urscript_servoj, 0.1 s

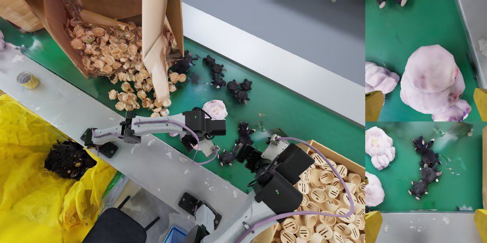R joints -12 77 97 -84 -7 -12, 270 -341 302, 44 2 -90, 2 -100 -1, 94. L joints -58 147 156 -91 2 55, 265 -133 120, 4 -13 -99, -92 38 -8, 94. Camera 85 -150 910, 26 15 -95, 53 -85 0
servoj([-0.2176, 1.3413, 1.6898, -1.4703, -0.1165, -0.2070]) # right
rq_move(0) # right
servoj([-1.0120, 2.5733, 2.7180, -1.5836, 0.0381, 0.9555]) # left
rq_move(0) # left

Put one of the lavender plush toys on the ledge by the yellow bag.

servoj([-1.0132, 2.5648, 2.6871, -1.5868, 0.0400, 0.9692]) # left
